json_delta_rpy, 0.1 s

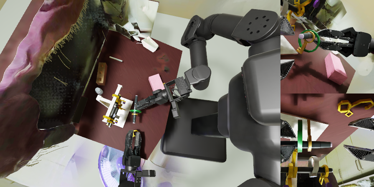R 384 3 118, 78 43 -46, 49 4 87, 14. L 376 138 96, 8 -98 -19, -65 9 -75, 47. Camera 348 126 859, 4 -25 -97, -99 -17 0

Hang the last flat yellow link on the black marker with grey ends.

{"right": {"grip": 0.00}, "left": {"position": {"x": -0.1, "y": 1.3, "z": -0.6}, "rotation": {"roll": 2.9, "pitch": -5.6, "yaw": -1.2}, "grip": 0.44}}
